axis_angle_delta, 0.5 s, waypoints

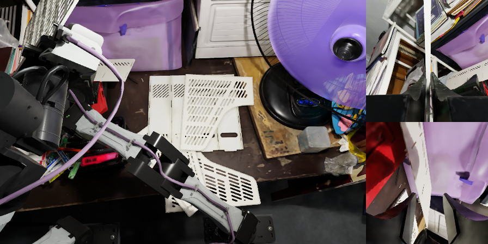R 458 195 152, 90 4 -42, 43 -6 90, 40. L 327 153 476, 100 0 -1, -1 -70 -71, 5. Camera 29 -64 821, 37 -2 -93, -5 -100 0

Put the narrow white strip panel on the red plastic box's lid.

right position: -4.0 -1.8 -2.2; rotation: -0.38 0.93 0.00 7.4; gripper: 4.2
left gripper: 0.0
